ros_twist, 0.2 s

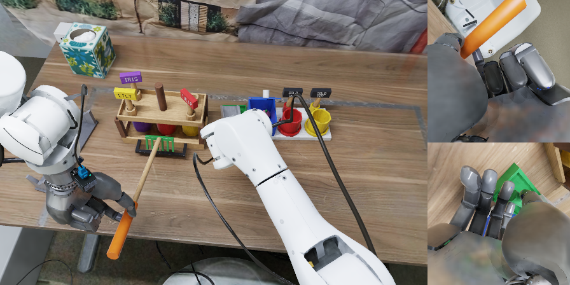R 600 52 58, 67 47 -57, 30 -88 -36, 15, tips -75 150 231, -75 176 229, -92 134 186, -105 129 162, -108 128 139. L 294 239 186, -33 -73 -60, -26 68 -68, 17, tips -68 148 217, -69 178 218, -36 153 135, -15 153 131, 1 157 123. Camera 98 48 786, 54 7 -84, 12 -99 0

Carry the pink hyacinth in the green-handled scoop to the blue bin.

right_twist: {linear: {x: 0.010, y: -0.005, z: -0.012}, angular: {x: -0.04, y: -0.04, z: -0.13}}
right_gripper: {position: 0.000}
right_thumb: {thumb_x: 0.000, thumb_y: 0.000, thumb_z: 0.000}
right_index: {index_x: 0.000, index_y: 0.000, index_z: 0.000}
right_middle: {middle_x: 0.000, middle_y: 0.000, middle_z: 0.000}
right_ring: {ring_x: 0.000, ring_y: 0.000, ring_z: 0.000}
right_little: {little_x: 0.000, little_y: 0.000, little_z: 0.000}
left_twist: {linear: {x: 0.002, y: 0.036, z: 0.015}, angular: {x: 0.00, y: 0.02, z: 0.00}}
left_gripper: {position: 0.000}
left_thumb: {thumb_x: 0.000, thumb_y: 0.000, thumb_z: 0.000}
left_index: {index_x: 0.000, index_y: 0.000, index_z: 0.000}
left_middle: {middle_x: 0.000, middle_y: 0.000, middle_z: 0.000}
left_ring: {ring_x: 0.000, ring_y: 0.000, ring_z: 0.000}
left_little: {little_x: 0.000, little_y: 0.000, little_z: 0.000}
